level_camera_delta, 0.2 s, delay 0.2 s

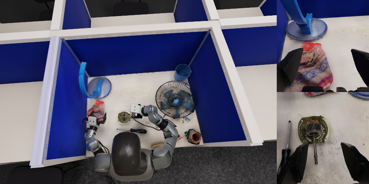R -40 993 227, -68 73 10, 14 0 99, 54. L -270 1005 223, 18 29 94, 98 -3 -18, 82. Camera 1101, 0 94 35, 100 0 0

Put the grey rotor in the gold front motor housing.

R507492502500501503499 L500500500500500500501
